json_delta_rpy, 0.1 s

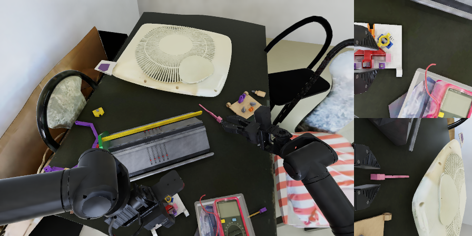R 594 -198 38, 72 48 -50, 56 -83 2, 29. L 270 94 56, 10 -25 -96, -92 -38 0, 33. Camera 142 78 750, 57 -8 -82, -13 -99 0

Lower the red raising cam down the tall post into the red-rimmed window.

{"left": {"position": {"x": 0.2, "y": -0.2, "z": -2.2}, "grip": 0.00}}
